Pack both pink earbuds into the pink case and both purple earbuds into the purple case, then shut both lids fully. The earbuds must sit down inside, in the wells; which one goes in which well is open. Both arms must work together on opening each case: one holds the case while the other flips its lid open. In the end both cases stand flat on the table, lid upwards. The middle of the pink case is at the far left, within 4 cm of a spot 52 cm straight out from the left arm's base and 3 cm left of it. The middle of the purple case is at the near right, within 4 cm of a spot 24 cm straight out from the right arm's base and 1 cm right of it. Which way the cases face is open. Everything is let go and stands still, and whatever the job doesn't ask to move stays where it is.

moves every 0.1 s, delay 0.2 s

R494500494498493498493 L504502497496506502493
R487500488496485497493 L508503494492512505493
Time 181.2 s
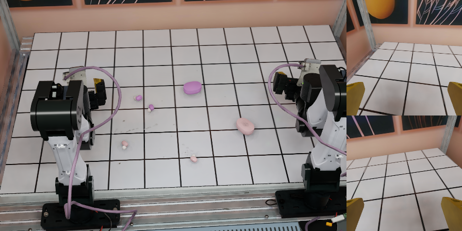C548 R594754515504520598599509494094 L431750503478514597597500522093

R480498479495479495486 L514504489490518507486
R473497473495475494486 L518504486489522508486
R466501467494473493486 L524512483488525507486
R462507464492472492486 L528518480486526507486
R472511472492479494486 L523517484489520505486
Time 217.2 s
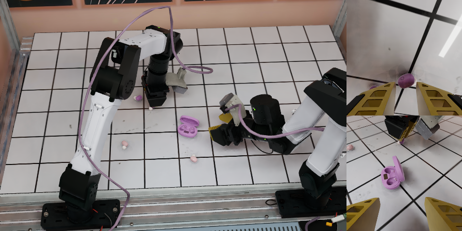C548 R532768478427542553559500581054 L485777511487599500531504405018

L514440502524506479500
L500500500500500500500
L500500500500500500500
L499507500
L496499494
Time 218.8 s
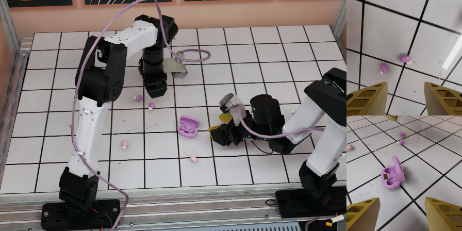C548 R532768478427542553559500581054 L487763510497599512538512408037

L492525503491486506500
L493520505493487505500
L493519502494490504500
L492519499494493504500
L493520500494495504500
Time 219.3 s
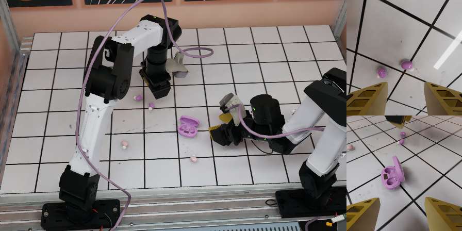C548 R532768478427542553559500581054 L487768511493600505548508413037

L493520501494496504500
L493520501495497504500
L493519501495497503500
L493516501496497503500
L494516501496498503500
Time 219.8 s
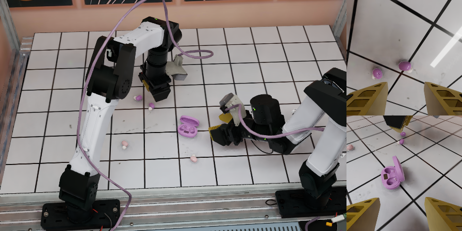C548 R532768478427542553559500581054 L486770511491600502551506414037

L494516501496498503500
L494516501496498503500
L494516501496498503500
L494516501496498503500
L494513500496498502500
L496506501
L499499501
L501497501
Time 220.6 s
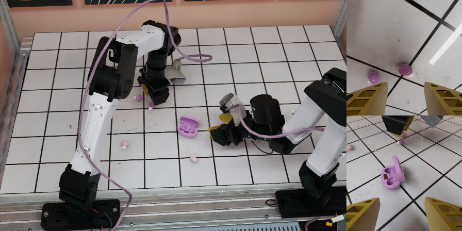C548 R532768478427542553559500581054 L484775511488599497552504415037

hold
hold
hold
hold
hold
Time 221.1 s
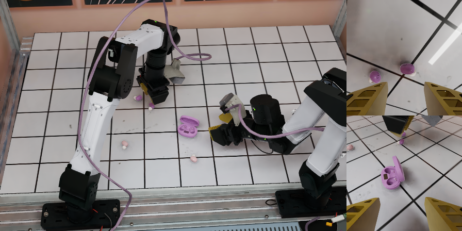C548 R532768478427542553559500581054 L484775511488599498553504415037

L501507499499500501500
L500513499498500501500
L500516499
L500517499498500501500
L501515500498500501500
L501515501
L502515501
L502512503500500500500
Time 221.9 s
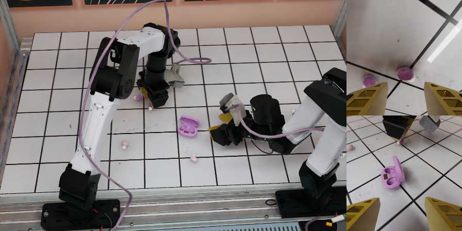C548 R532768478427542553559500581054 L484779510486599493553502415037

L502512503500500500500
L503512504
L503509504
L503505505
L504502506
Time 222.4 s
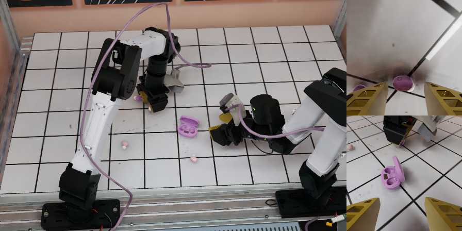C548 R532768478427542553559500581054 L483783509485598490553500415037

L504502506
L503502506
L503503505
L502502503
L501502502
L501502500
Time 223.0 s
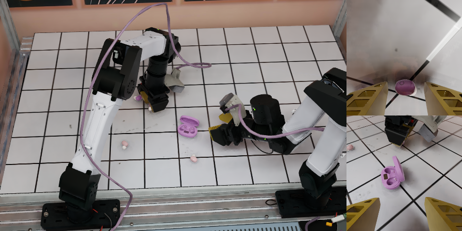C548 R532768478427542553559500581054 L484783510486599492553501415037

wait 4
L500500499
L501499500
L501499500500501500493
L501499500500501500493
L500499499500501500486
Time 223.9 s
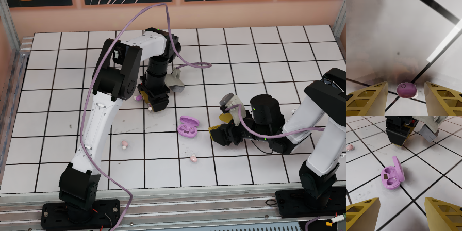C548 R532768478427542553559500581054 L484783511486599493553501415036

L500499500500501500486
L500499500500500500489
L500499500500500500495
L500499500500500500495
L500499500500501500495
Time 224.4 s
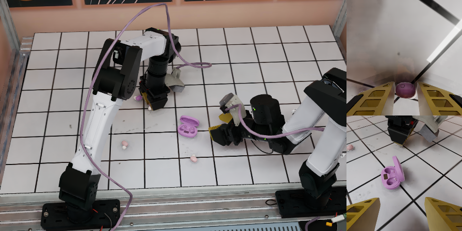C548 R532768478427542553559500581054 L484783511486599493553501415021

L501492501501500500505
L501487503503500499500
L501483504504500499500
L501480504504500498500
L502478504505500498500
L502477504505500498500
L503474505506500498500
L502472506506500497500
L503469506507500497500
L503467507507500497500
L503468506507500497500
L503469506507500497500
L502471504506500497500
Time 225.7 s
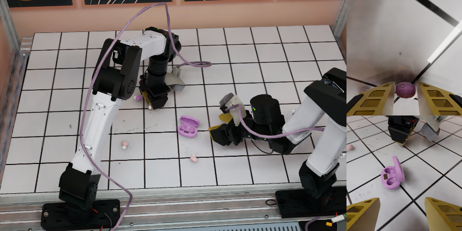C548 R532768478427542553559500581054 L485783512487599494553502415021

L501473503506500498500
L501474503505500498500
L501474503505500498500
L501477502505500498500
L500484501503500499500
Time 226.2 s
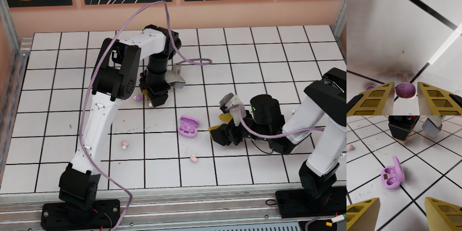C548 R532768478427542553559500581054 L485780512488599497553504415021

L499494499
L499502497
L499505497
L499505497
L499505498
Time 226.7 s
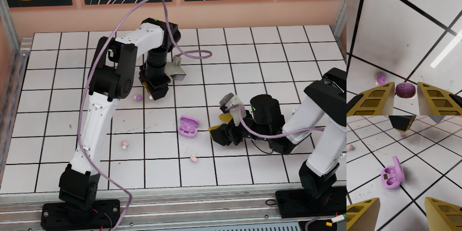C548 R532768478427542553559500581054 L485774513490599501553507416021

L500505498
L500505499
L500505499
L500505499
L500505499
L500505499
L500504499
L500504499
L500504499
L500504499
L500504499
L500504499
L500502499
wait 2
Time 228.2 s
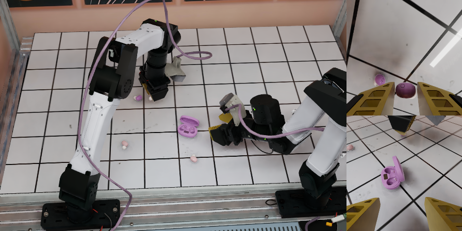C548 R532768478427542553559500581054 L485775513489599500553506415021

hold
L501489502502500499500
L501478504505500497500
L504465503511502493500
L507453504517504488500
L511441504523506483500
L516433511528507480500
L521435512529508478500
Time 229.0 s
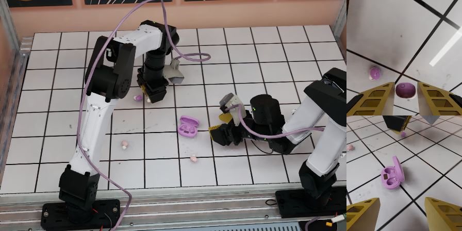C548 R532768478427542553559500581054 L484770509491600504552508415021

L522441510529509477500
L523447506528511477500
L525447504528512477500
L528446505529512477500
L530445504530512476500
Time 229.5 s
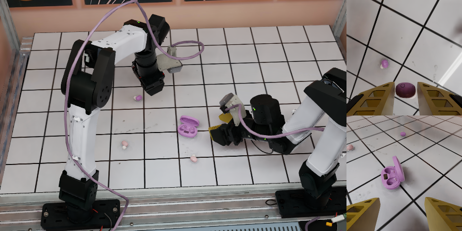C548 R532768478427542553559500581054 L486757506509596525549518415021

L531447501530513476500
L531448499530513476500
L532451498531514475500
L533452497531514474500
L534456495531515474500
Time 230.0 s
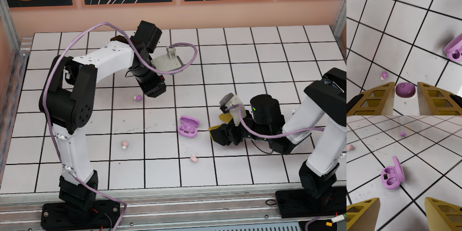C548 R532768478427542553559500581054 L491750499530586542545526415021

L537457494531516474500
L539463492531517473500
L540468491530517472500
L539476493528517473500
L537478495526516474500
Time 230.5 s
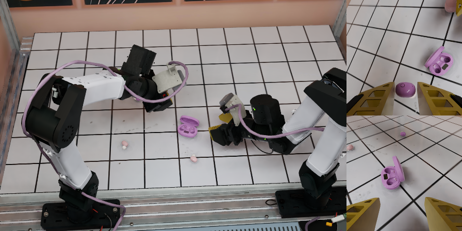C548 R532768478427542553559500581054 L499752490552569550539533414021

L535476498525515475500
L531485499521513477500
L528492498518512479500
L524492499516511480500
L521479502516509482500
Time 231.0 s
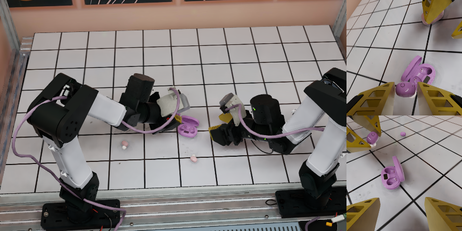C548 R532768478427542553559500581054 L507765483570553547531536412021

L519473504516508483500
L517472505515507484500
L515481502512507486500
L512484500510506488500
L512481500511506488500
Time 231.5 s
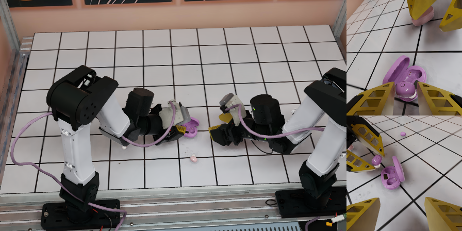C548 R532768478427542553559500581054 L509771482576547544529536411021

L511475503511505488500
L510475503510504490500
L509476503509504491500
L508480502508504492500
L508482502507504492500
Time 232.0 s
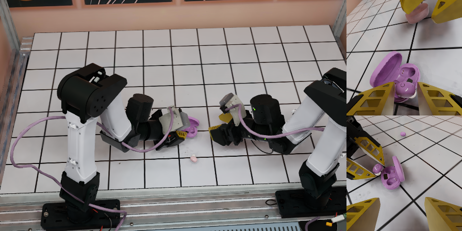C548 R532768478427542553559500581054 L510775481579545543528536411021

L507483502507503493500
L507482502507503493500
L507479503508503492500
L508478503508503492500
L508477503508503492500
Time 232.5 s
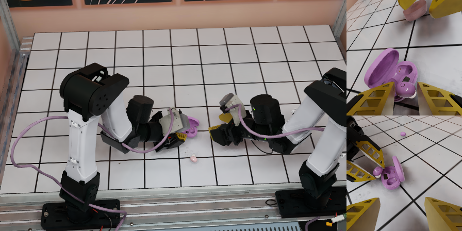C548 R532768478427542553559500581054 L510777480579546542528534410021

L508476503508503492500
L508476504508503492500
L508476504508503492500
L507478504508503493500
L506480504507502494500
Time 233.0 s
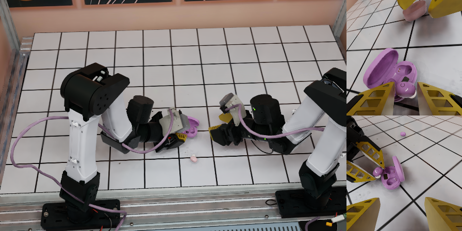C548 R532768478427542553559500581054 L510776480579545541527534410021

L504484504506501495500
L502488503505500497500
L501491503503500498500
L500494502
L500496502
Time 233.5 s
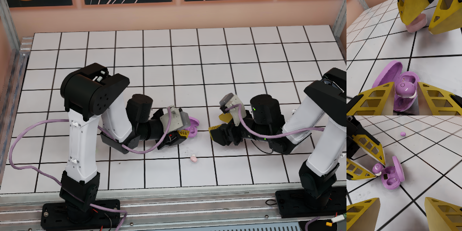C548 R532768478427542553559500581054 L512773480582539542527537411021

L500497502
hold
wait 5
L499501501498497499500
L498502502496495498500
L497502503497495498500
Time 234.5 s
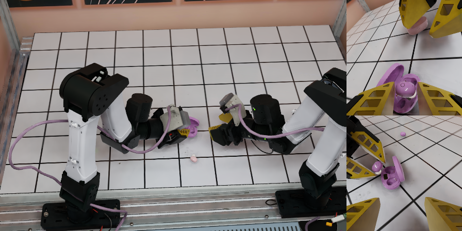C548 R532768478427542553559500581054 L512771480583537542527538412021

L497502503498495499500
L496503503499496500500
L496504502499497500500
L496504502499497501500
L497505501
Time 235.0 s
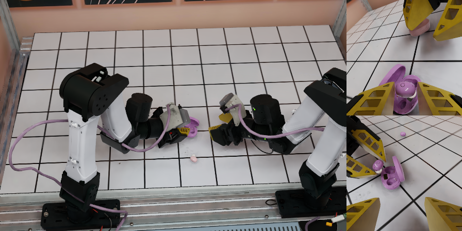C548 R532768478427542553559500581054 L512771481583536543530535411021

L497505500
L497505500
L498503500
L499503500
L500502500
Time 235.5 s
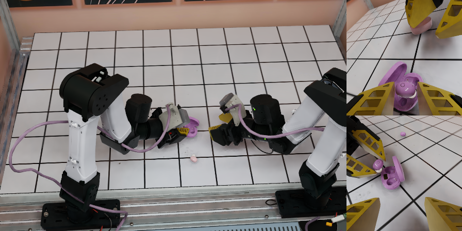C548 R532768478427542553559500581054 L512771481582537544532535412021

L500502500
L500502500
L500502500
L500502499
L500502499
L500502499
L500502500
L500502500
L500502499
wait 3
L501502499501501501500
L501502499
hold
hold
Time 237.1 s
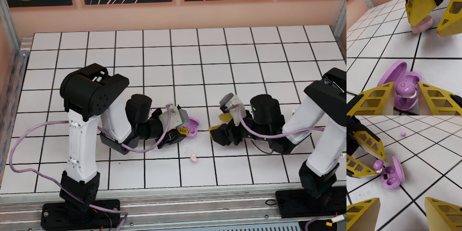C548 R532768478427542553559500581054 L511772481581538545532535412021

L501499499
L501499500
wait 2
L501498500
L501498500
L501498500
hold
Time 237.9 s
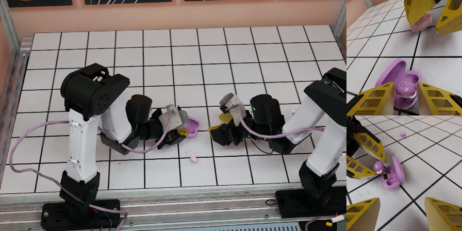C548 R532768478427542553559500581054 L511772481581538544532535412021

hold
hold
hold
L501498500
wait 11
L505500502500501501500
L509502503
L511503504
L509505505
L506510504497501502500
L506514504497501502500
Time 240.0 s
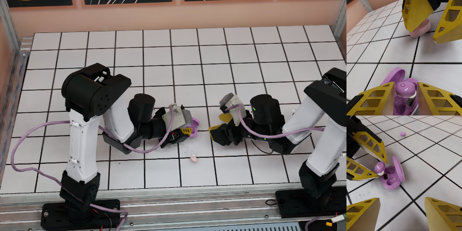C548 R532768478427542553559500581054 L514771481582536544530537412021

L504514502496501502500
L504515500496502503500
L505513500497502502500
L505513500497502502500
L504514499496502502500
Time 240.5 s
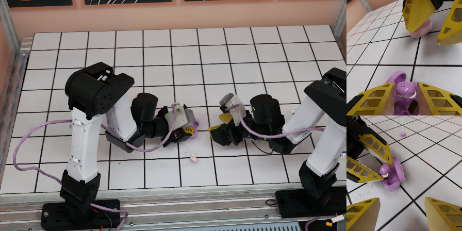C548 R532768478427542553559500581054 L516772483582536543530537412021

L503511499497502502500
L503510500497502502500
L502510499497502502500
L502511498497502502500
L501512497497502502500
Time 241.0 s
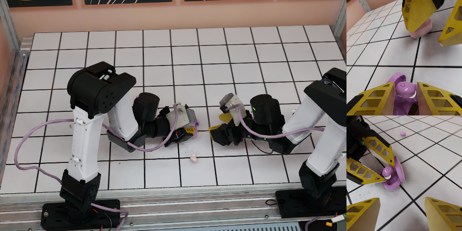C548 R532768478427542553559500581054 L517772483583537543529537412021

L501512497497502502500
L501510497497502502500
L501505498
L501502499
L500502499
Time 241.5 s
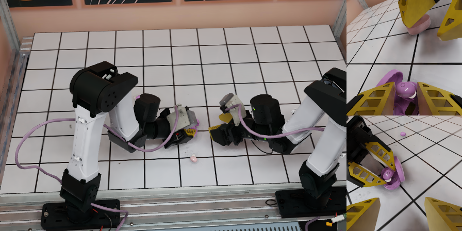C548 R532768478427542553559500581054 L517774483582539541528536411021

L499502499
hold
hold
hold
hold
